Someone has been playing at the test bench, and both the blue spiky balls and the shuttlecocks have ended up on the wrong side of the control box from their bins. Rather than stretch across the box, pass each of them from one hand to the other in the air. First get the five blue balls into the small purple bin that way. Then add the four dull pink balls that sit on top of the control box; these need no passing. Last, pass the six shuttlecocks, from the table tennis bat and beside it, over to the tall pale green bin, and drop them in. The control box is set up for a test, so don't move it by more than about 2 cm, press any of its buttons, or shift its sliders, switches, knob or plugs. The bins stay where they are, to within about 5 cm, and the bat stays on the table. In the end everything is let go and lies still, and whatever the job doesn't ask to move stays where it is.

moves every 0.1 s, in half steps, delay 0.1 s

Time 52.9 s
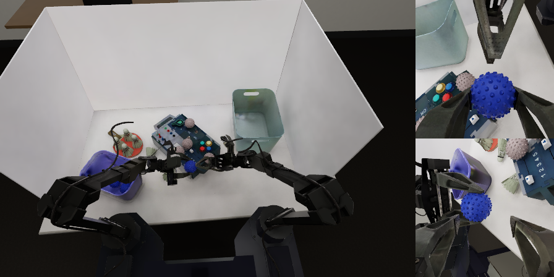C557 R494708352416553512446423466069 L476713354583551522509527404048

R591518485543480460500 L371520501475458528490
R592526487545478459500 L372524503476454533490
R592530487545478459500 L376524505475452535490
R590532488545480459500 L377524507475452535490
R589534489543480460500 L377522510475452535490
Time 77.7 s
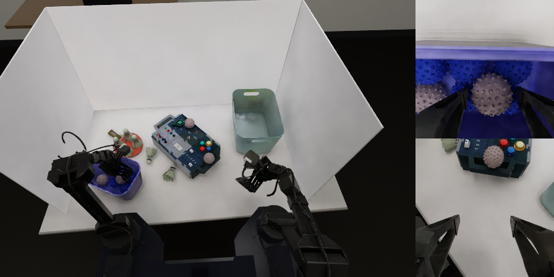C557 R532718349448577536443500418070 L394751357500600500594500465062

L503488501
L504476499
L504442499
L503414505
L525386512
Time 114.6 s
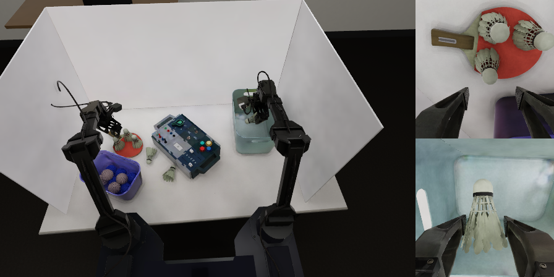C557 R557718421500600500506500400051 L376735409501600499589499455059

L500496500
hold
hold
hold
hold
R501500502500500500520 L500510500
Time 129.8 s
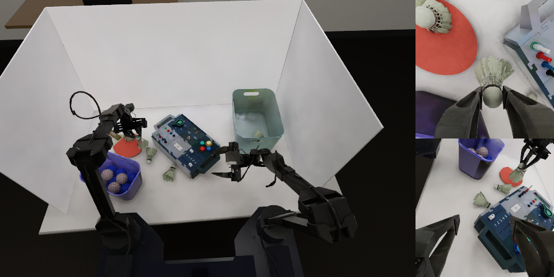C557 R501704353414549514504534406069 L416728399519598506598480509024

R495522496487500499500 L631444416518512455490
R497516495492498498500 L631450411518510455490
R498510497 L631452411517510453490
R499504498 L631452411517510453490
L630454409515510454490
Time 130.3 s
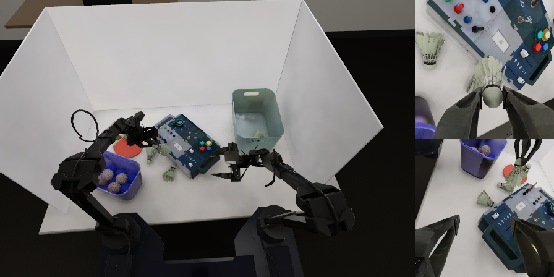C557 R500707352414550512504529404069 L443717380551584516586448497024

L631454411515510454490
L628456411515512454490
L627460409515512454490
L626466407513510455490
L610482420510506465490
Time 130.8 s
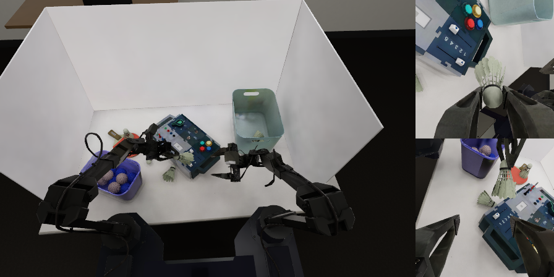C557 R500707352414550511504529404069 L470707360577560520563424482024

L595498430505504475490
L560516456500504486490
L532528476499502491490
L512524492
L508516494
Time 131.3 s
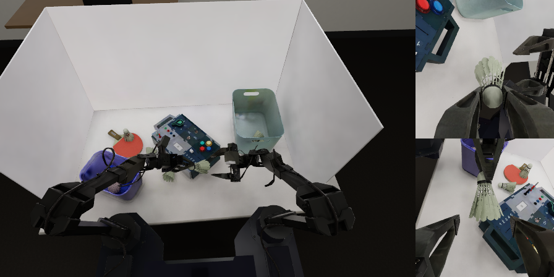C557 R500707352414550511505529404069 L482709352584550522554418479024

L507510493
L506510494
L507508493
L507508493
L504506495
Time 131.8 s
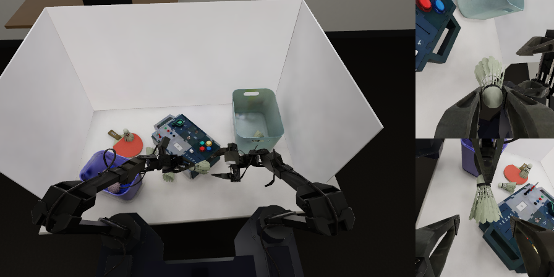C557 R500707352414550511505529404069 L482709352584550521554418479024

L502504496
hold
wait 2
R494508499
R487512499
R471528500498502501500
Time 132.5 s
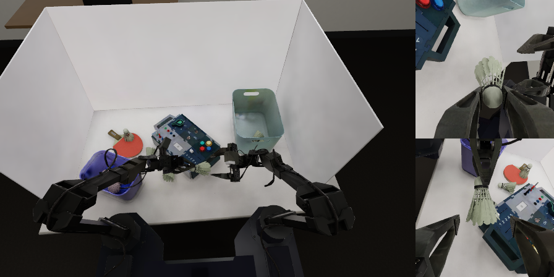C557 R499708352414550511505529404069 L482710351584550520553418479024

R458542499497504502500
R452544500
R452538500
R465528502
R474516505
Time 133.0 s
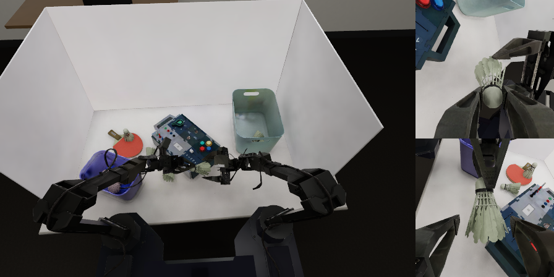C557 R490716352414550511504527404069 L482710351584550520553418479024

R487504509
R493498507
R497496507
R498496504
R496496505503500501460
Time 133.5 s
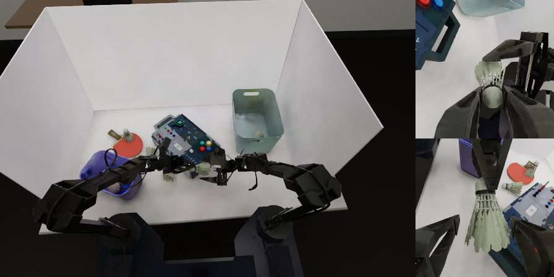C557 R488717352414550511503526403069 L482710351584550520553418479024

R495498503503500501460
R497500502502500499472
R497500499502500499478
R497498499503500501478 L498498501498500501528
R497498499501500502478 L498496501500500500528
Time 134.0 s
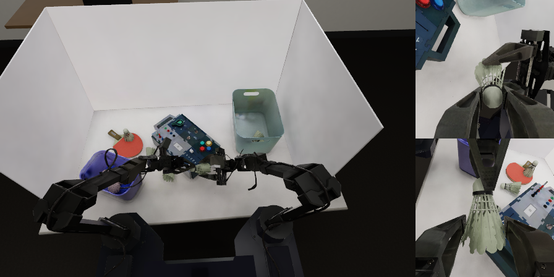C557 R488717353414550512502527404051 L482710351584550520554418479027

L498496501500500500519
L498496501
hold
hold
R511494498 L490494499
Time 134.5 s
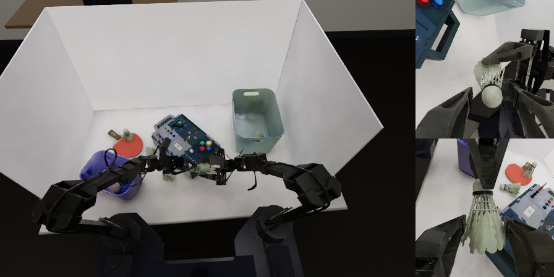C557 R487717353414550512502527404051 L482710351584550519554418479049

R519490497 L479488497
R549476501 L450478500
R573470505499502498490 L428474500
R599468533497504485490 L397486525497498509511
R613472555494504473490 L379498546495498518511
